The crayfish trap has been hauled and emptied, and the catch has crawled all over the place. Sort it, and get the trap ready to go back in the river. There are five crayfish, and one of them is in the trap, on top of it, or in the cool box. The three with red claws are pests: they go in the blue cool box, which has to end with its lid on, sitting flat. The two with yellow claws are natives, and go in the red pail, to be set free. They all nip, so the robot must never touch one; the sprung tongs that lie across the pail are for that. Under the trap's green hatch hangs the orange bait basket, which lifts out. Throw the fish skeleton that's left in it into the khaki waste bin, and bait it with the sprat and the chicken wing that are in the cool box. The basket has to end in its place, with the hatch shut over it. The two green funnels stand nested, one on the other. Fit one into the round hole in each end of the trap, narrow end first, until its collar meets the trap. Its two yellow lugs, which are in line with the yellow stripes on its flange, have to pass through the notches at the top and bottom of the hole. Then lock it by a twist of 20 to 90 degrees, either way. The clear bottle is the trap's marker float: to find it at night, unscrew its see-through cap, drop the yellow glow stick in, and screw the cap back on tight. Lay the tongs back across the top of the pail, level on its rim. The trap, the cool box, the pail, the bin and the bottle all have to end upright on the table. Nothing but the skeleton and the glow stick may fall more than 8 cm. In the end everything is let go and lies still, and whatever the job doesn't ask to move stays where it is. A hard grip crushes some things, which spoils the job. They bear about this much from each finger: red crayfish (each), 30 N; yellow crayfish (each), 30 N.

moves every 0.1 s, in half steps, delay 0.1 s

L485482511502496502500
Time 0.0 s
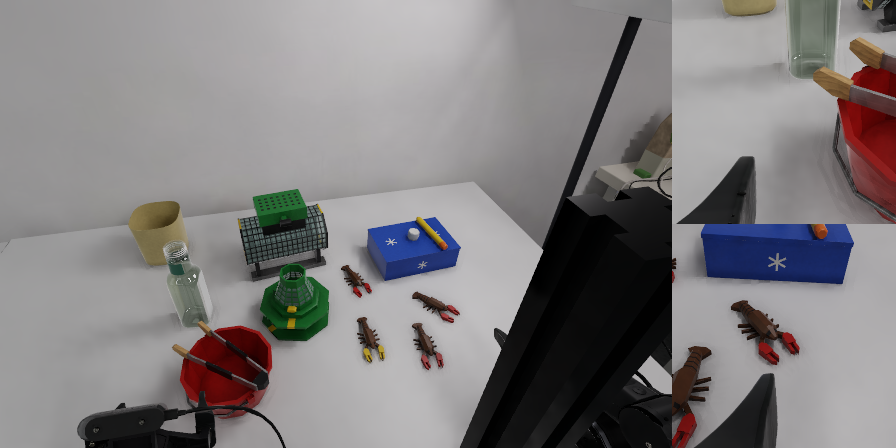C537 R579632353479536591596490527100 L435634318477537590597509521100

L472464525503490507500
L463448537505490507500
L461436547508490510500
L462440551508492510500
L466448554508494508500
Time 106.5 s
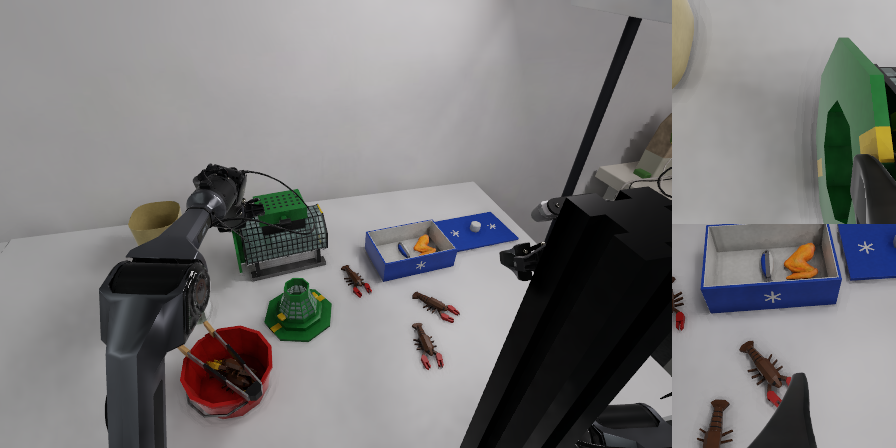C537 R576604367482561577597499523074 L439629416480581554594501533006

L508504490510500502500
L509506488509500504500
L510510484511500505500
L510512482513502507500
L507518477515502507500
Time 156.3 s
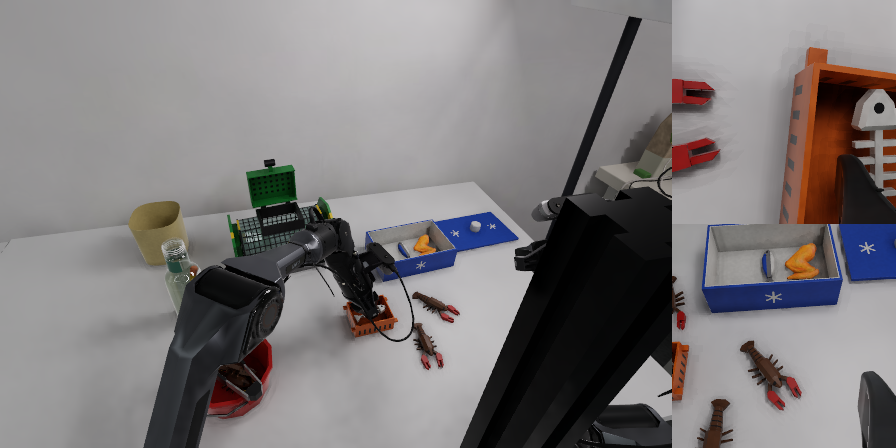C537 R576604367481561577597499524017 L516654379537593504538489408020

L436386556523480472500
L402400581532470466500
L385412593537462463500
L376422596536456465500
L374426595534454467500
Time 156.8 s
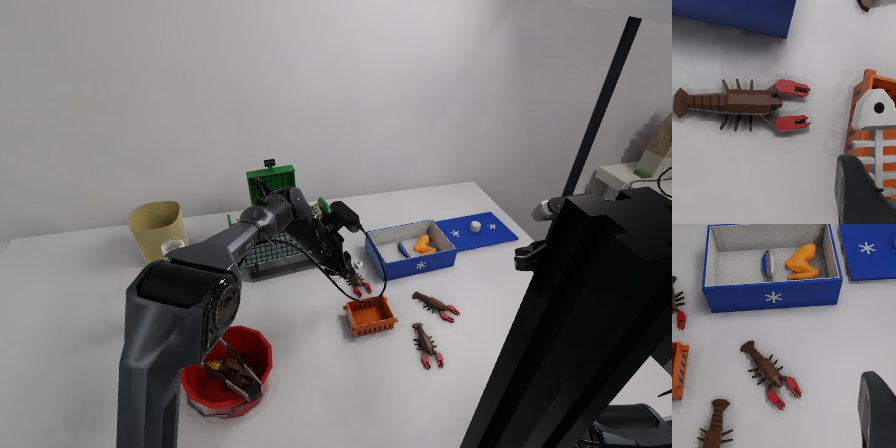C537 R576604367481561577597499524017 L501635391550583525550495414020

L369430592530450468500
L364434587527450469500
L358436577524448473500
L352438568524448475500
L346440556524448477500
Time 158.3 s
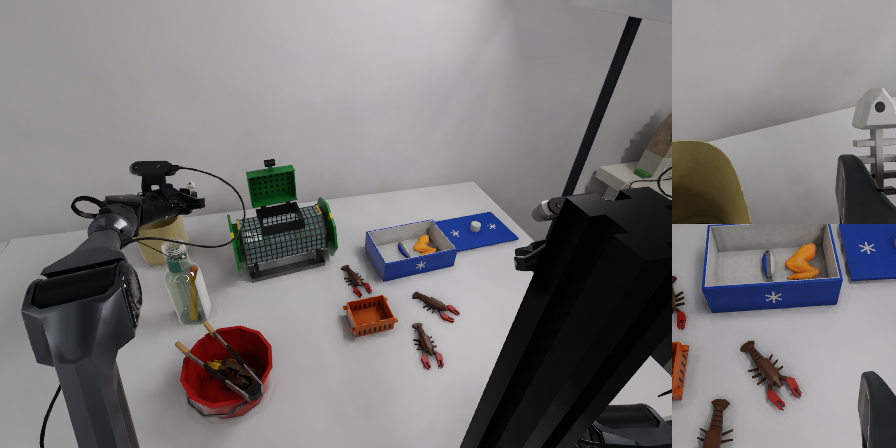C537 R576604367481561577597499524017 L411616429510540591600495492019

L365502526514466501500
L397496514512474501500
L418492509510482502500
L450488503506488501500
L471484500506494501500
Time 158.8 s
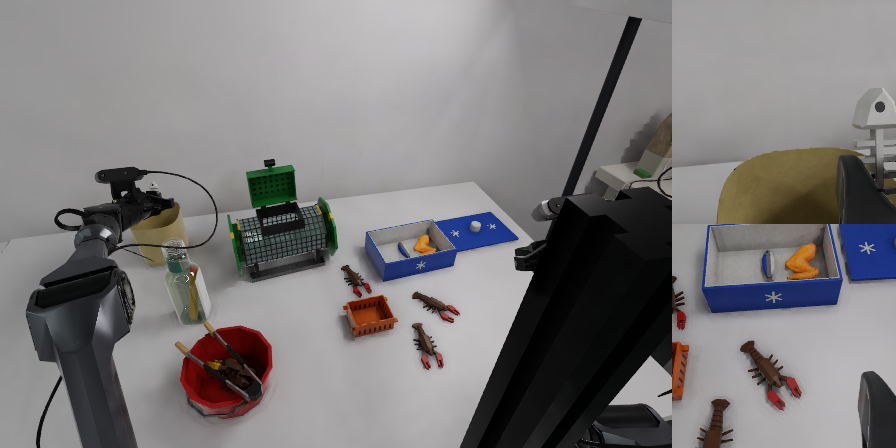C537 R576604367481561577597499524017 L389620434492535593599496510019

L484484498504496501520
L490484498504498501520
L490484498504498499512
L490486498
L490486498
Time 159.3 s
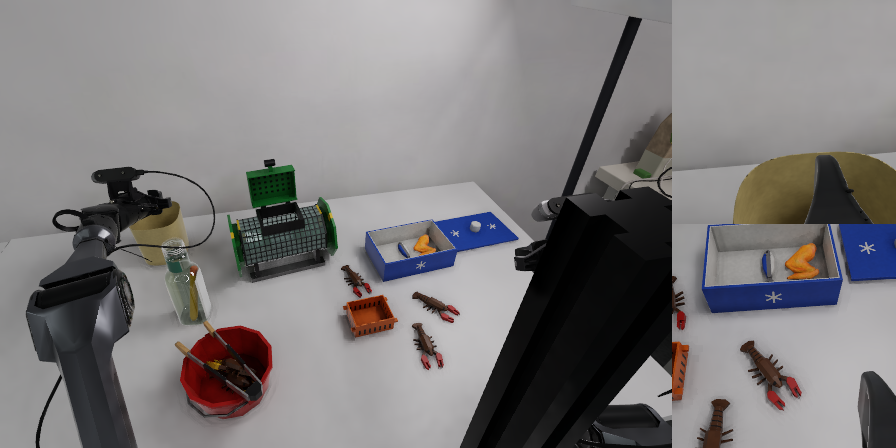C537 R576604367481561577597499524017 L388620434491534594599496511038

L492488498
L496492499
L500494500
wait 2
R490492525495496497500 L504484474
R481482549489490494500 L506470446498500500500
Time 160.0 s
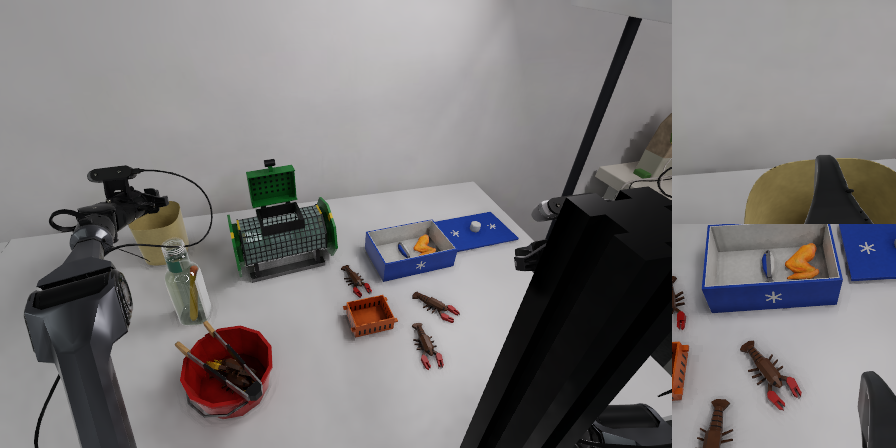C537 R576604368481562577597499524017 L387619434490533594599495512038

R469480583482482488508 L506442415496498499500
R462484606477476485508 L504422398495498497500
R453504621475472482510 L511416384491496494500
R445520627473470482507 L518420373487496495500
R442542624475470482509 L524438362485494495500
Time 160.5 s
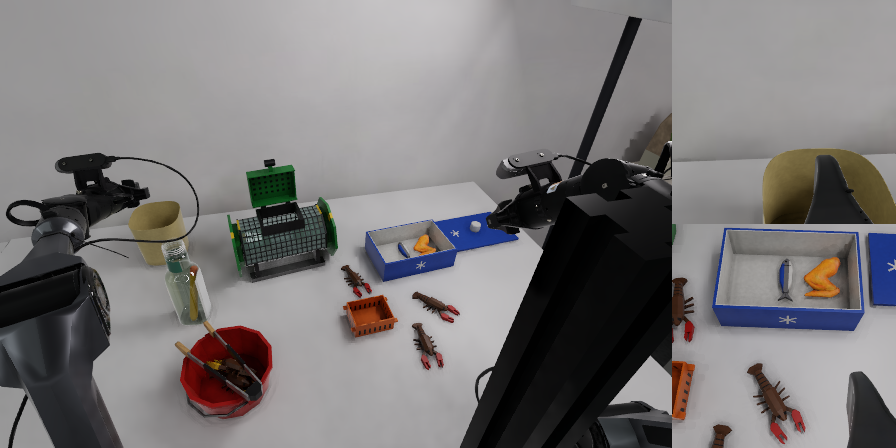C537 R569601388476573564593498537028 L386603416487534593599494516038

R441556620475470482506 L528452357483492494500
R440570612477470483507 L529470351481488492500
R440582604477470483505 L530482347479486491500
R441596591479470483507 L531498343477482493500
R441604583481470484505 L531508341477480493500
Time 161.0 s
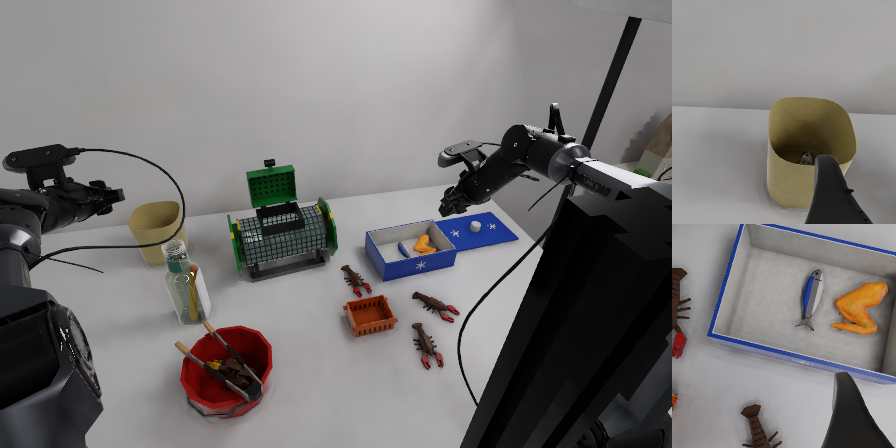C537 R556615414473585545584497555040 L392590386481543588597493524038

R444610569481472485507 L531522341479476493500
R446612560483474486505 L529530341479472493500
R456598543484476488505 L529542341479468495500
R464586531488480489500 L527550342479466495500
R473560519492484492500 L524558346480464496500
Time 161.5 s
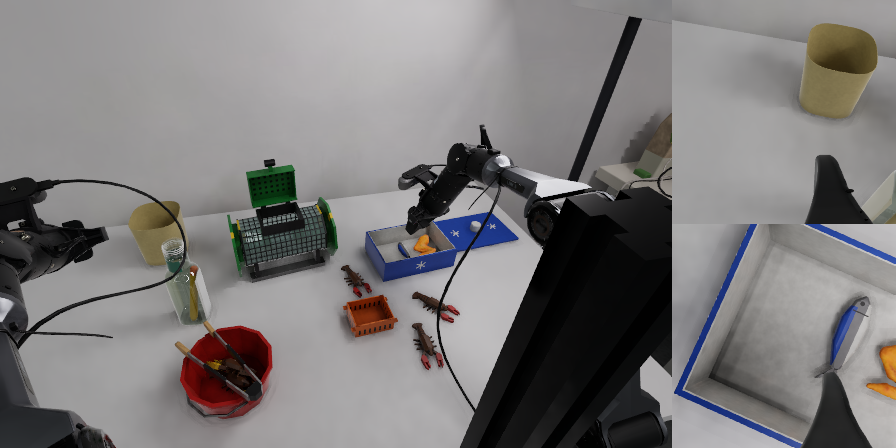C537 R545638428474592529573499569050 L398590353467554578590494543038

R481542510495488495500 L522564347482462496500
R489520502497492495500 L519564367484464498500
R494506499499494496500 L515560385486466499500
R497498497 L509550414490472500500
R499496496 L504542433490478500500
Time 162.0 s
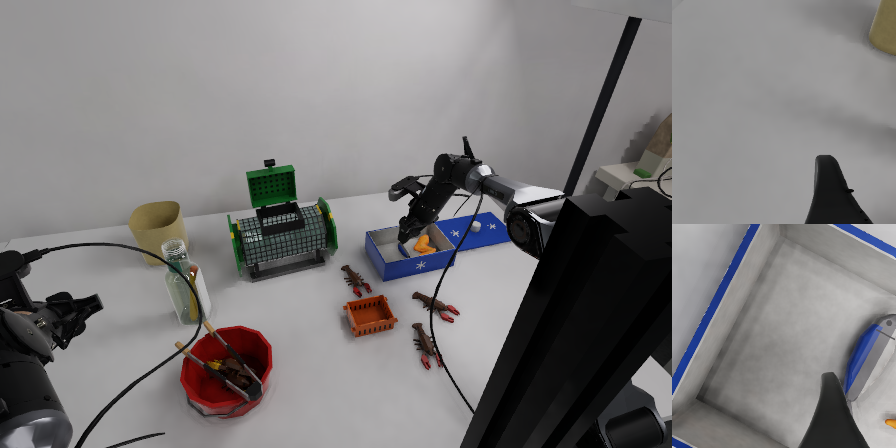C537 R542646431475594524569500572050 L403599325450560563577498563038

R499496496 L500530461494488499500
R499496494 L498522479494494499500
R499496496 L498516491
R500496498 L501514496
R500496498 L501514496
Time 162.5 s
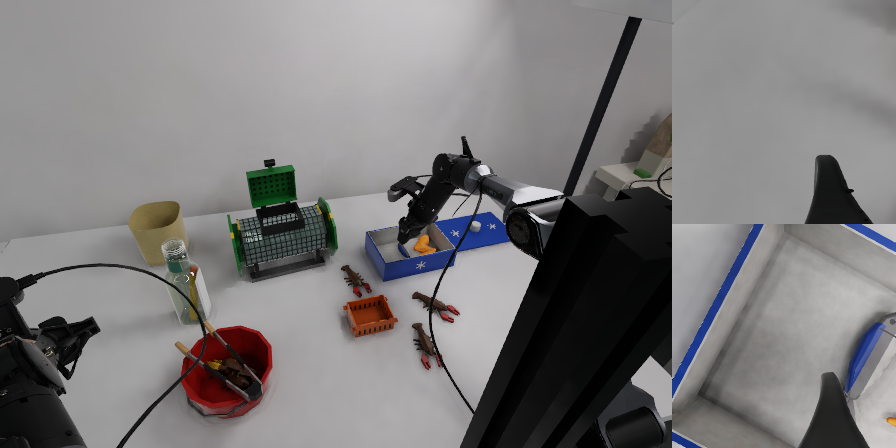C537 R542646430475594523568500573050 L403601319445560558572500569038

R500496500 L501514496
R500496500 L501512496
R500496500 L500508498
L498504498
hold
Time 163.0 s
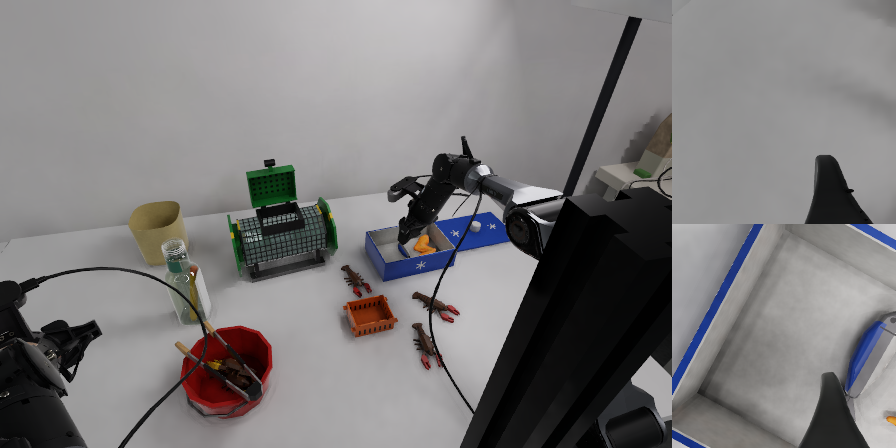C537 R542646430476594523568500573050 L404603318445561557572500569038

hold
hold
hold
hold
hold
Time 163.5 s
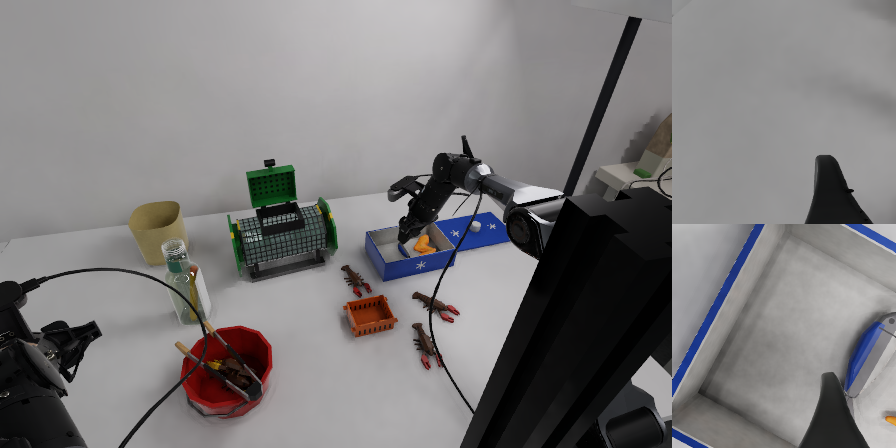C537 R542646430475594523568499574050 L404603318445561557572500569038

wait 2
R499526506
R497552512
R497568516
R496580518
R497576516
R495566515
R494546511
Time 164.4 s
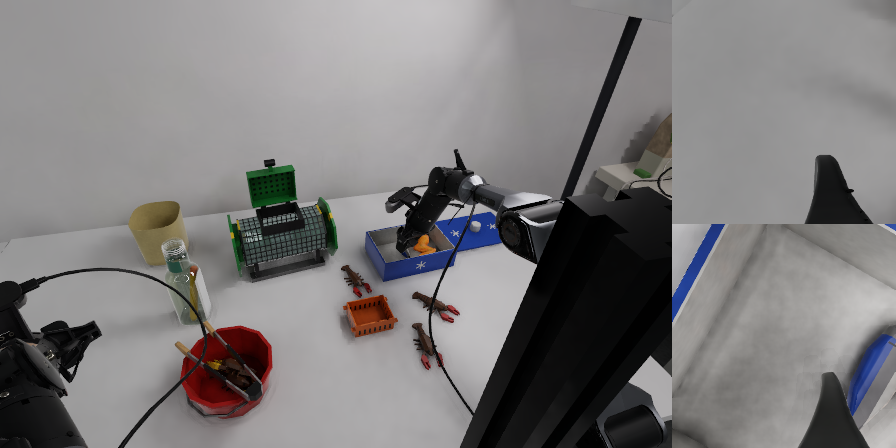C537 R542656433477594524567498574050 L404603318445561557572500569038

R494528507
R495514505
R495510505
R495510505501502504495
R495510505501502504495
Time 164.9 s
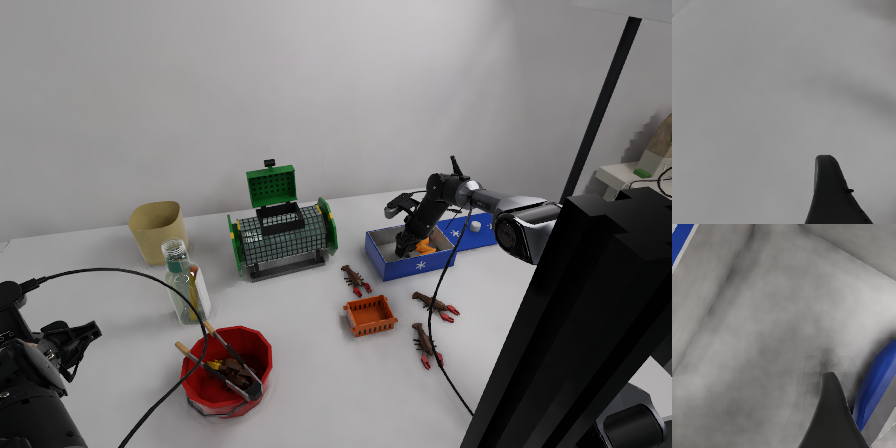C537 R542659433477594524567498574050 L404603318445561557572500569038

R495510503499502504490
R500510500498502502490
R500506498498500500490
R502502500500500500490
R502498500500500500490
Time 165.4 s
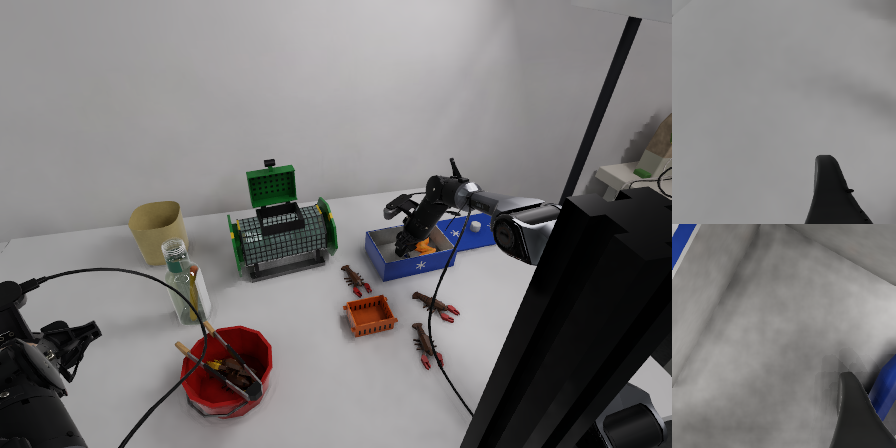C537 R541661434475594524568499574033 L404603318445561557572500569038

R502498500500500500490
R502498500500500500490
R502498500500500500490
R502498500500500500490
R502498500500500500490
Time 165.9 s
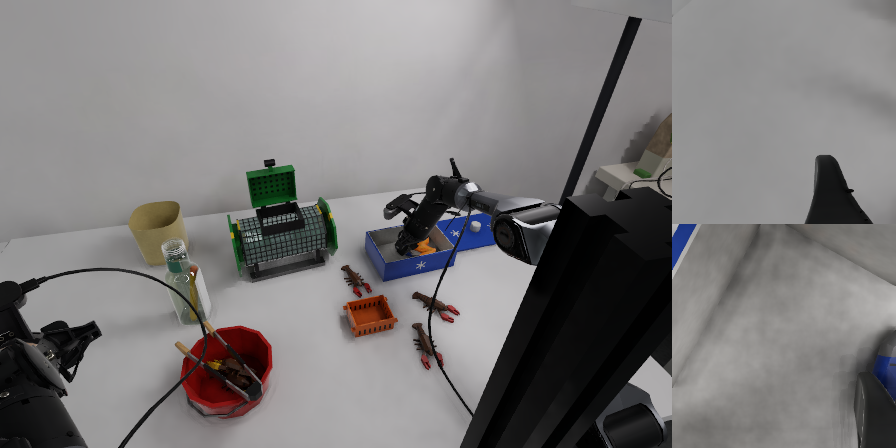C537 R541661434475594524568499574020 L404603318445561557572500569038

R500498500500500500495
R500500500500500500495
R500500500500500500495
R500500500500500500505
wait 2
R500474500
R500448498
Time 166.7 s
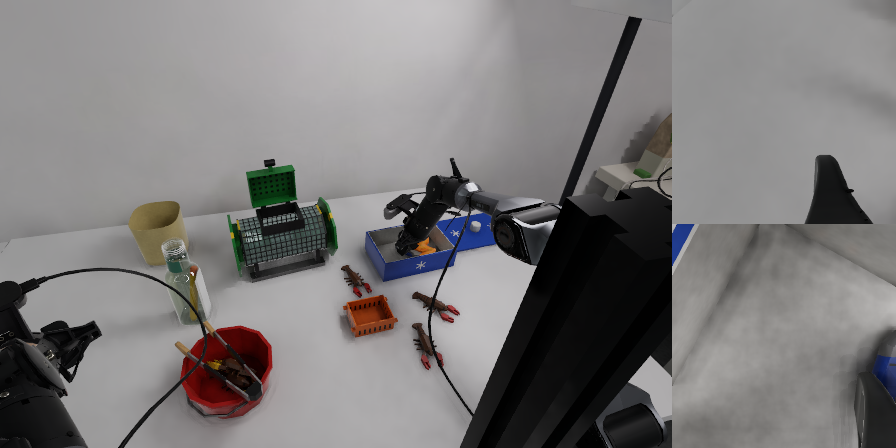C537 R541661434475594524568499574020 L404603318445561557572500569038

R500416498
R502392498
R492386488502496498500
R487394477501492494500
R455434443499472487500
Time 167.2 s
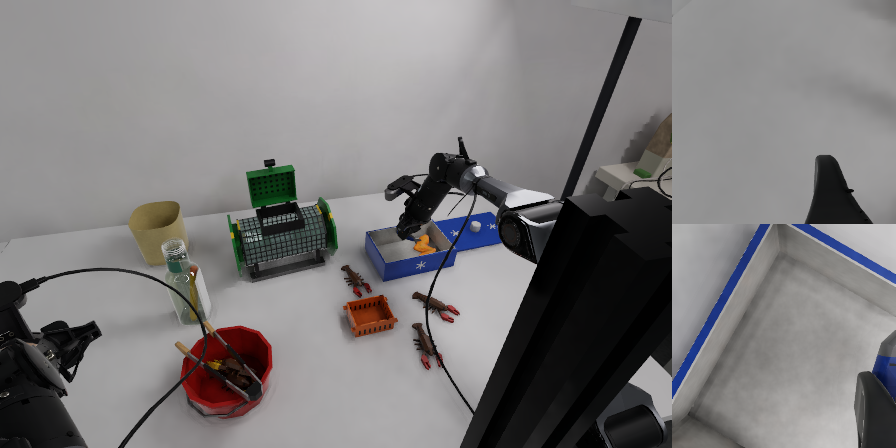C537 R540646433474594523566500575020 L404603318445561557572500569038

R428472410498454483500
R412498386496440481500
R413510374497436479500
R426510373497434479500
R438506374498436479500
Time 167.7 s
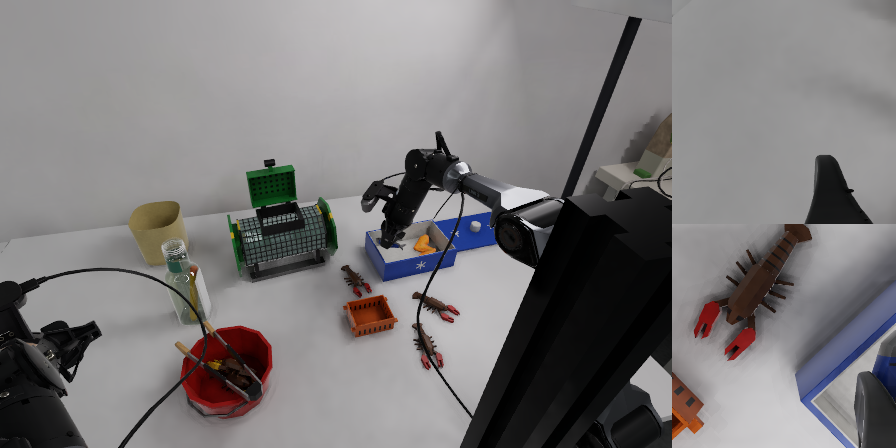C537 R525641415477597512538497592020 L404603318445561557572500569038

R450510372498434479500
R457516372498434481500
R470530379498438481500
R478538385500442484500
R489534410501454488500
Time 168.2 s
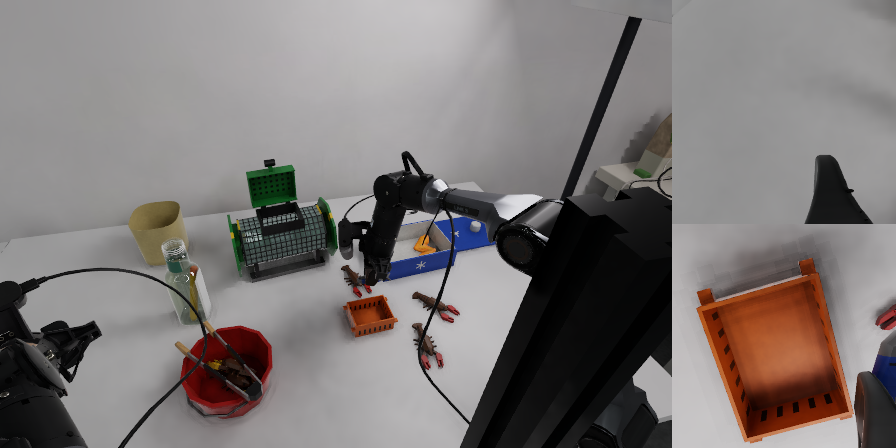C537 R515646389486599500494499600020 L404603318445561557572500569038

R492526433502462490500
R497512467503478495500
R499502485505488497500
R500496498504496499500
R502494500504496499500
